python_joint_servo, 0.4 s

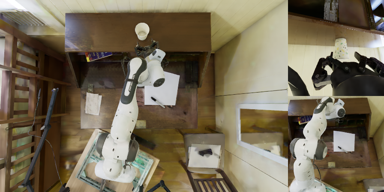R joints 16 26 -6 -88 76 151 -87, 820 211 340, 64 58 -50, -67 74 1, 84. Camera 470 34 1458, 3 2 -100, 45 -89 0
arm.servo_j([0.285, 0.456, -0.111, -1.535, 1.327, 2.630, -1.519])
arm.gripper.move(0.084)

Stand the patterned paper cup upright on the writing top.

arm.servo_j([0.284, 0.507, -0.101, -1.482, 1.327, 2.638, -1.517])
